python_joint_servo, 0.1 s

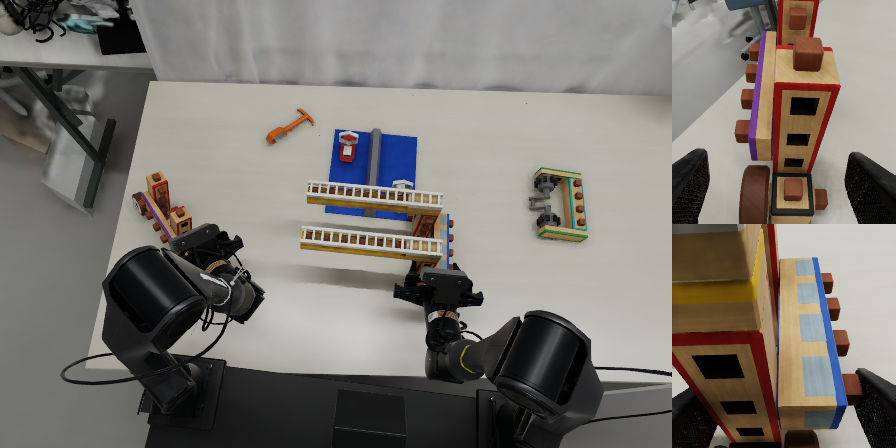R joints 65 108 -18 66 -58 -4, 266 -143 75, 87 2 -48, 2 -100 -1, 74. L joints -38 102 -19 -96 -61 31, 253 346 92, 54 69 -49, 66 -70 -27, 78. Camera -38 35 950, 39 3 -92, 11 -99 2
right.servo_j([1.136, 1.882, -0.315, 1.152, -1.016, -0.075])
right.gripper.move(0.074)
left.servo_j([-0.670, 1.787, -0.332, -1.682, -1.067, 0.550])
left.gripper.move(0.078)

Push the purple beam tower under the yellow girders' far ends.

right.gripper.move(0.034)
left.servo_j([-0.627, 1.808, -0.330, -1.627, -1.058, 0.523])
left.gripper.move(0.079)
